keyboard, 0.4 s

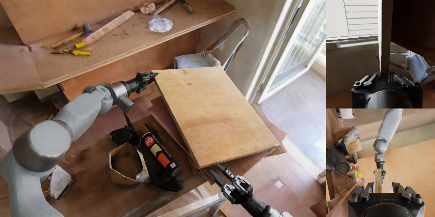R 167 728 303, -69 -12 72, 28 -95 10, 41. L -29 735 726, 67 28 69, -28 95 -12, 18. Camera 869, 0 80 60, 100 0 0

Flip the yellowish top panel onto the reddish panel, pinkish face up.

R> x1 L> x12
